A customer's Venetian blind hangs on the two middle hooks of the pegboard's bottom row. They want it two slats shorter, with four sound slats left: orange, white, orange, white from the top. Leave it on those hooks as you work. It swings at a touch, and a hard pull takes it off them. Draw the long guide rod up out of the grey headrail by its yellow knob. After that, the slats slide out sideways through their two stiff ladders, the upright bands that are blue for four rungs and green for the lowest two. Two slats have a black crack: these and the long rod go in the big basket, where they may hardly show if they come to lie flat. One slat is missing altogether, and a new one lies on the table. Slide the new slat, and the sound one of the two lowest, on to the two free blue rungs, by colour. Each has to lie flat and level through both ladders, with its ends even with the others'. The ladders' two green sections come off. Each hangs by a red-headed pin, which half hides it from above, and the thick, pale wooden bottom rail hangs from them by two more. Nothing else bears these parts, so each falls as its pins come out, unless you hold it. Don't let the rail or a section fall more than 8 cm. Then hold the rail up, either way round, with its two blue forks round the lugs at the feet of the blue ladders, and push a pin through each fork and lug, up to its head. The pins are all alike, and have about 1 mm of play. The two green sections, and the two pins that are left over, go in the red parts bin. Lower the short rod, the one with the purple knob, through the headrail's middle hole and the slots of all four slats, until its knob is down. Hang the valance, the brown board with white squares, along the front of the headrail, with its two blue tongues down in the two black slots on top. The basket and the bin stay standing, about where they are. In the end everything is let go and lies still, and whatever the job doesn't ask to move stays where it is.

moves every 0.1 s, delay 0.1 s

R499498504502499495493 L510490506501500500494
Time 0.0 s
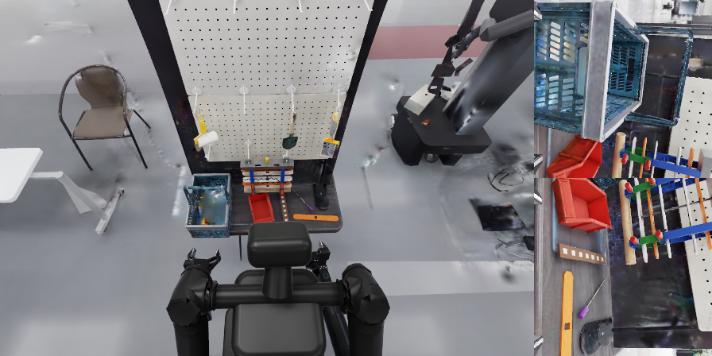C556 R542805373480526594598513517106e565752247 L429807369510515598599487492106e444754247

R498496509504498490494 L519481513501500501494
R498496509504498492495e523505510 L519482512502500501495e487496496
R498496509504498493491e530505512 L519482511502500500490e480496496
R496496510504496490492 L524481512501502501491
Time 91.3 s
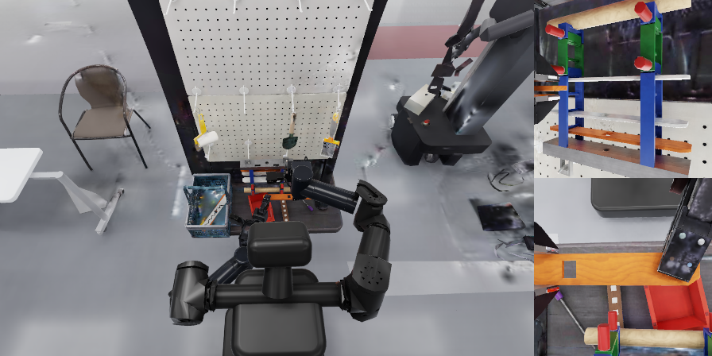C556 R529776415500600500498500600030e583714358 L499777414532501595500400501004e430764296

hold
hold
hold
hold
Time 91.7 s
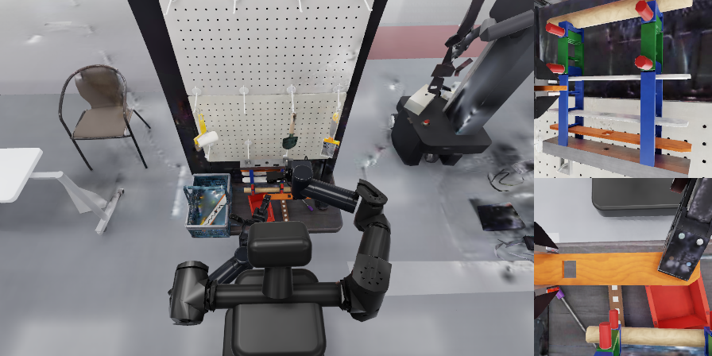C556 R529776415500600500498500600030e583713358 L499777414532501595500400501004e430764297

hold
hold
hold
R500500500500500500517
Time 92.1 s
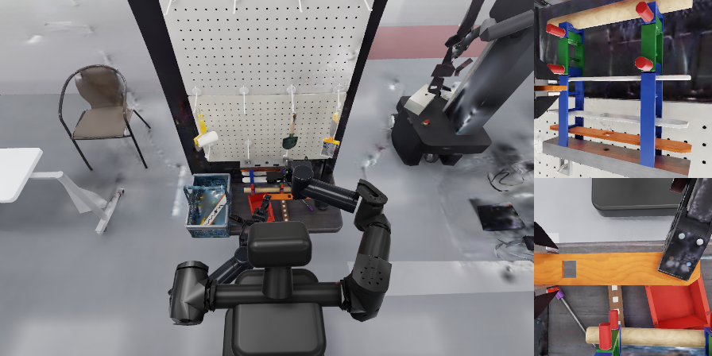C556 R529777415500600500498500600030e583713358 L499777414532501595500400501004e430764297

R500500500500500500517
R500500500500500500515
R498500499500499500505 L503500499
R498500499 L503500499
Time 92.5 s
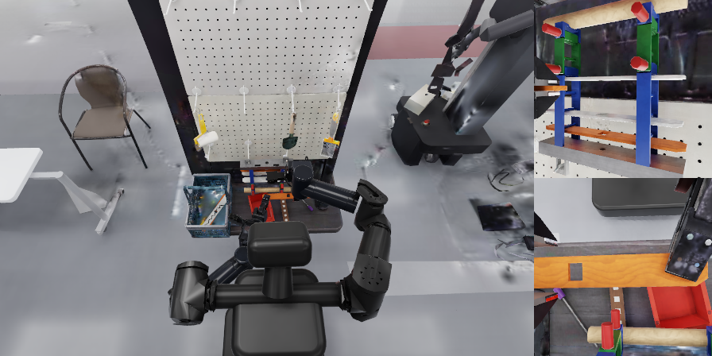C556 R530777415500600500498500600045e584713358 L498777415531501595500400501004e430764297

L502500499
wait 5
R501486500502500501500
R502472499505499501500
R508477498512498502500
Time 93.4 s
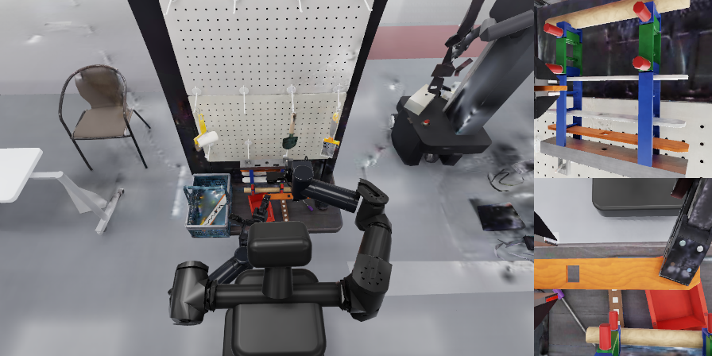C556 R530772414500600503497497600045e587713356 L499777415531501595500400501004e430764297

R511490495517497503500
R513502489517497504500
R512505488517497504500
R512505488517497504500
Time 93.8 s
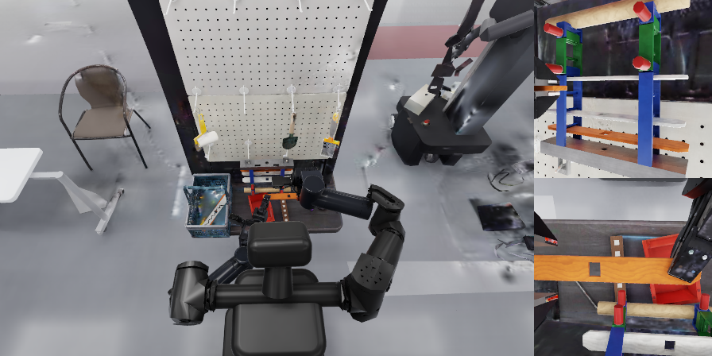C556 R534769413494595529493471595045e598715349 L499777415531501595500400501004e430764297

R512505488517497504500
R513505488517497504500
R513506488517497504500
R513507488517497503500
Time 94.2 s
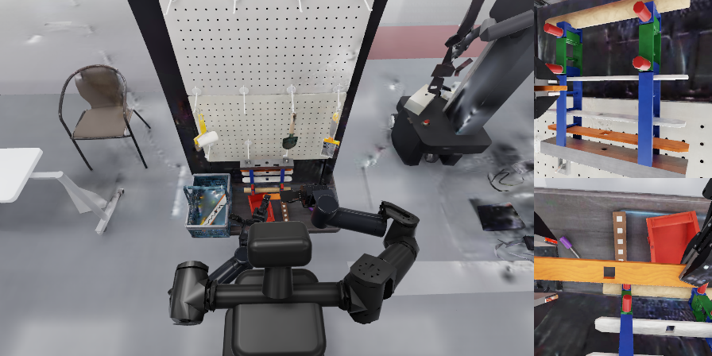C556 R539769410486583553491445583045e610721337 L499777415531501595500400501004e430764297

R513507487517497503500
R512507488517497503500
R513508489517497503500
R512509491516497503496
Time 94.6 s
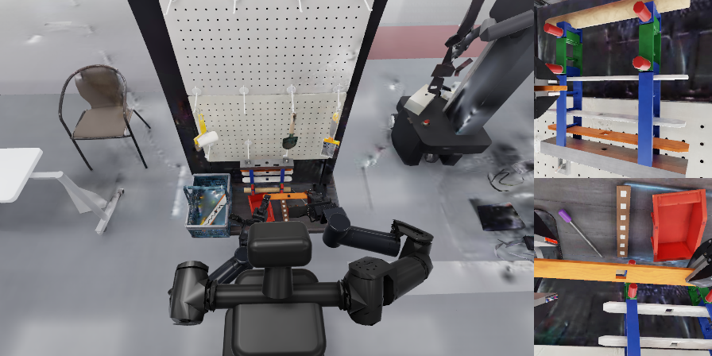C556 R543770408479564574491424564045e618724323 L499777415531501595500400501004e430764297

R513510491516497503500
R512510493517497503492
R513512494517497503494
R513512496517498503490
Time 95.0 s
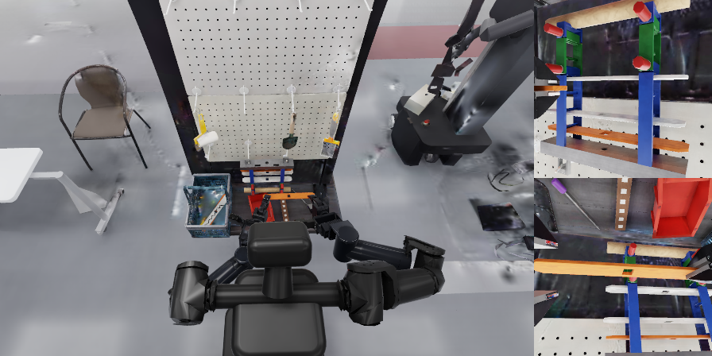C556 R546771406471541587494409541038e624725312 L499777415531501595500400501004e430764297

R513513497516498502493
R508511497509499501500
R508510497508499501493
R507506499511498502494
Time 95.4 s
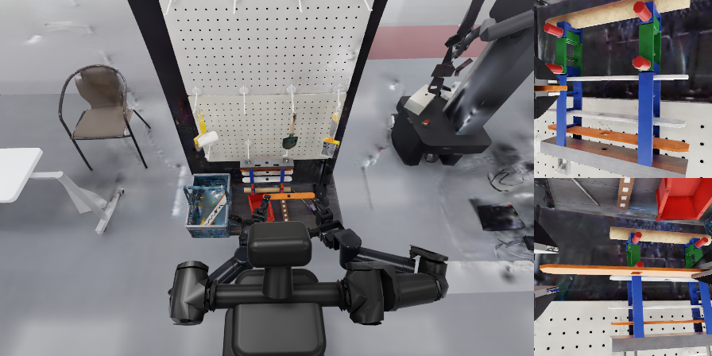C556 R549773406467522592497403522030e625726307 L499777415531501595500400501004e430764297

R509510498510499501495
R507509498510499501493
R506509498511498502493
R507510499511498501495
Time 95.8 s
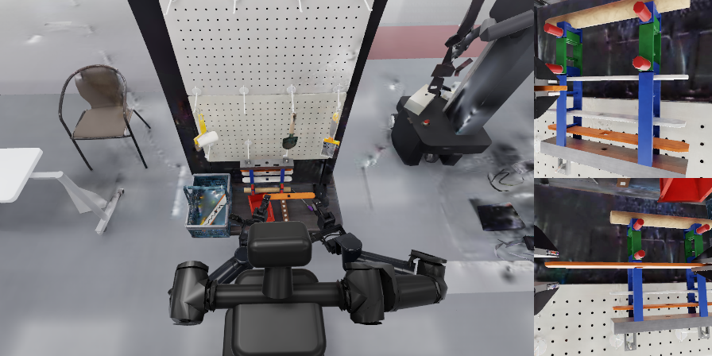C556 R551774405464505593500400505021e624728306 L499777415531501595500400501004e430764297

R505509499506499500500e496509494
R503506498e498505495
R502502499
R502502500
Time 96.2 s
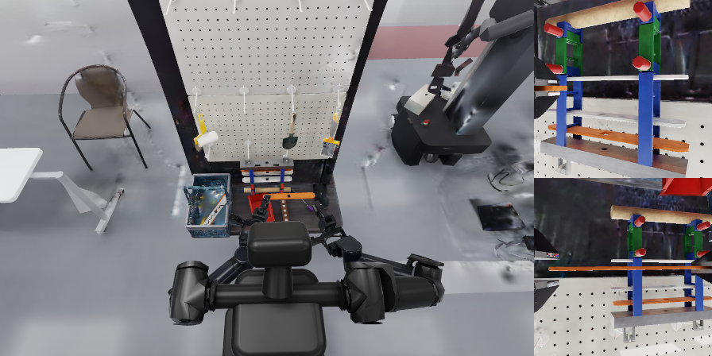C556 R552776405463500593500400500020e622730305 L499777415531501595500400501004e430764297

R502502500
R502501500
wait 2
R497501507
R495500513
R493498515
R495497513
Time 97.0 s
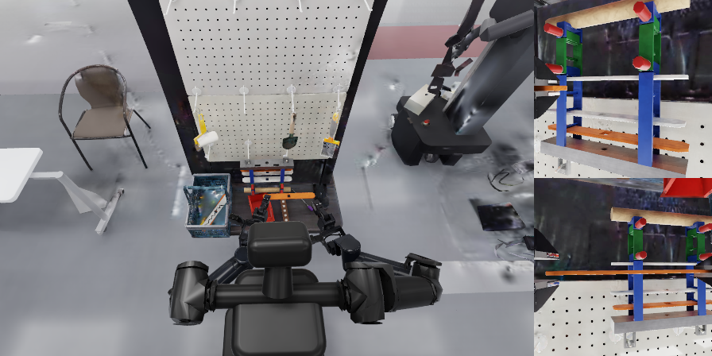C556 R551777408464501593500400501020e621731306 L499777415531501595500400501004e430764297

R496498511
R497498509
R496498509 Le496498504
R496498508 Le495498505
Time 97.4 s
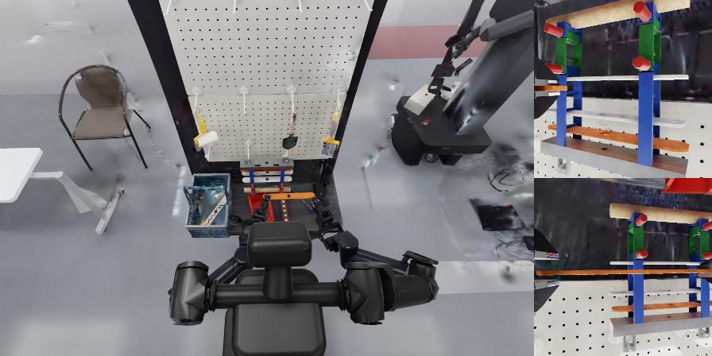C556 R550777412464501593500400501020e620733308 L499777414531501595499400501004e429764298

R496497508
R497498507
R498498505500500500480
R499498502500500500480
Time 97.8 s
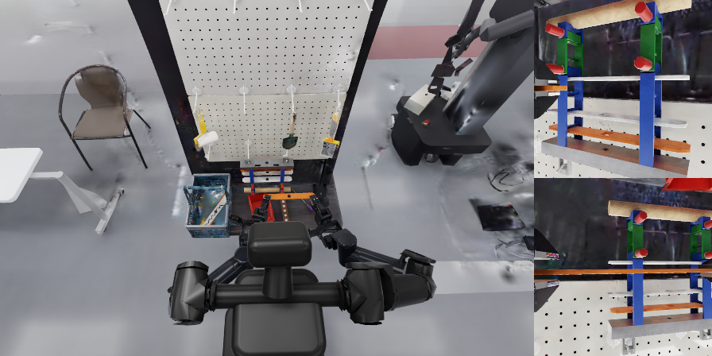C556 R549777414464501593500400501011e619734309 L499777414532501595500400501004e429763298

R499498501501500500489
hold
hold
hold
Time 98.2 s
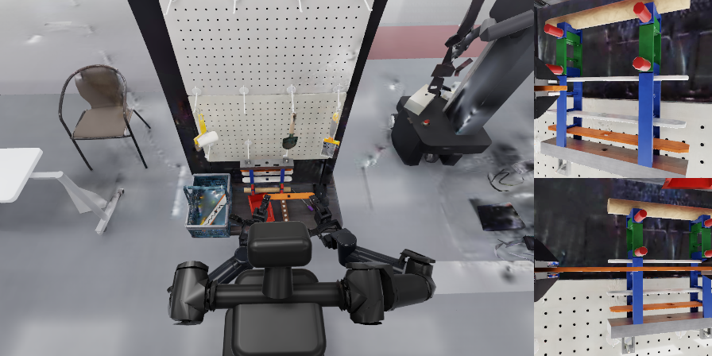C556 R548776414464500593500400500004e618734309 L498777415531501595500400501004e428763299

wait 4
L500500500500501500522
L500500500500501500522
L500500500500500501518
L499501500500500501505
hold
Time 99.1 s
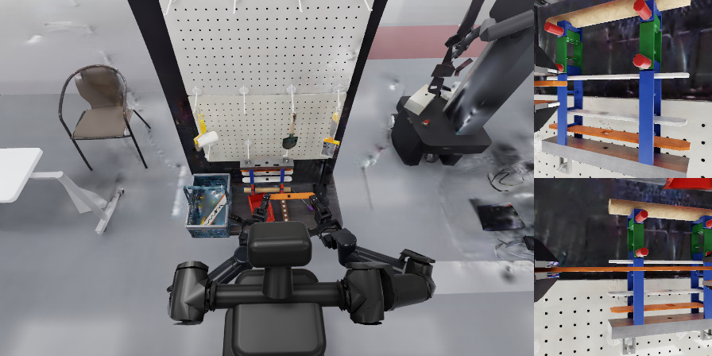C556 R549777414464500593500400500005e618734309 L499776414532500595500400500025e428763299

hold
hold
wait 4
L495500486
L490500472
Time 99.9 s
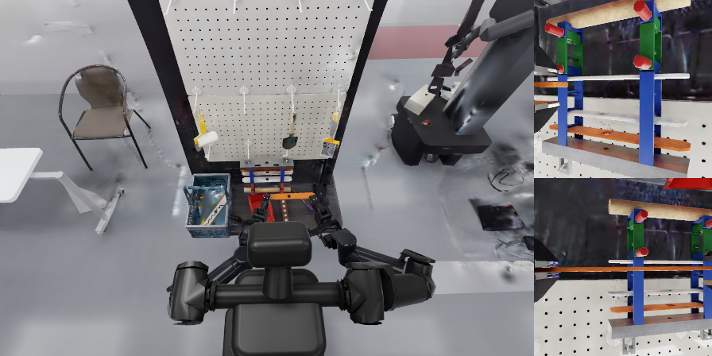C556 R549777414464500593500400500005e618734309 L498776413532500595500400500025e427763297

L491504473
R514498505 L492507481497501508500
R528496510 L491507485497502515500
R530496511 L492504490498502511500
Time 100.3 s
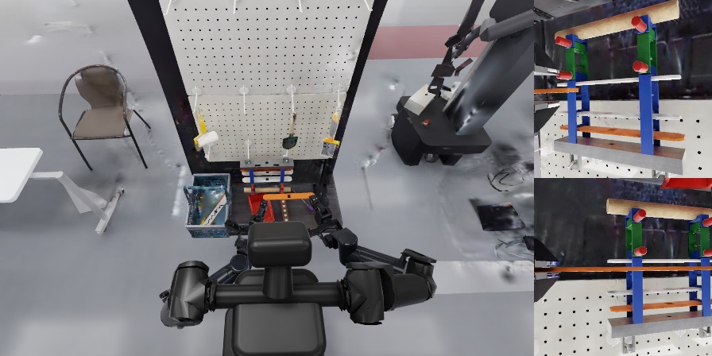C556 R553776416463500593501400501005e620732309 L494777405533506594511401502025e421761293

R528496510 L495505494498502509500
R531496510 L496504496498502511500
R541495513 L496504497498503512500
R527496509 L498501498499502507500
